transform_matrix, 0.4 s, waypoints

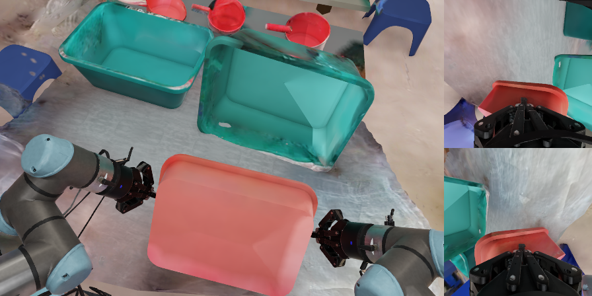R 317 -221 190, 26 47 -84, -87 -26 -42, 0. L 310 185 192, 29 -47 -84, 87 -24 44, 0. Camera -6 1 956, 55 6 -84, 24 -97 9
right matrix: 0.417 -0.869 0.265 0.317 -0.842 -0.259 0.474 -0.221 -0.343 -0.420 -0.840 0.190; gripper: 0.000
left matrix: 0.408 0.866 0.290 0.310 0.850 -0.244 -0.467 0.185 -0.334 0.437 -0.835 0.192; gripper: 0.000

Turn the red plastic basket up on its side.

right matrix: 0.413 -0.874 0.255 0.312 -0.839 -0.257 0.479 -0.221 -0.353 -0.412 -0.840 0.190
left matrix: 0.408 0.873 0.267 0.305 0.844 -0.249 -0.476 0.183 -0.349 0.420 -0.838 0.194
